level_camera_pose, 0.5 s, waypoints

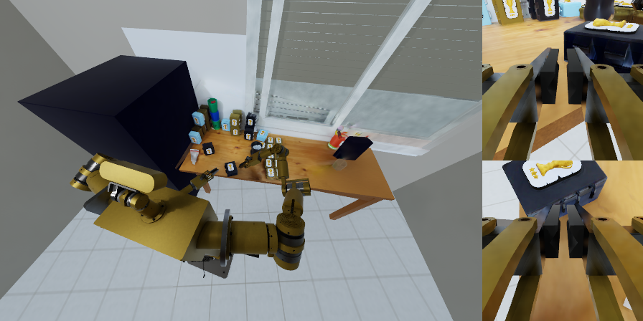R 3 944 640, -62 77 16, 23 -1 97, 6. L -209 981 619, 65 19 73, 74 4 -67, 8. Camera 1031, 0 80 59, 100 0 0
R501736410438577516523499597006 L448745405565519573574504433008

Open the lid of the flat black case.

R501736410438577515523499597008 L449747407566521572574500433009
